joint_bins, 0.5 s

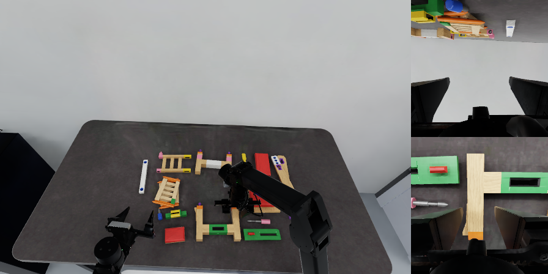R joints 37 119 94 -74 -8 34, 269 -75 51, -24 0 -97, -5 100 2, 44. L joints -2 1 0 -10 7 -2, 242 276 121, 96 -16 -21, 15 99 -6, 88. Camera -55 41 886, 66 1 -75, 4 -100 2

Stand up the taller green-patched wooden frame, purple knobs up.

129 130 106 150 128 131 127 128 128 128 128 128 128 255
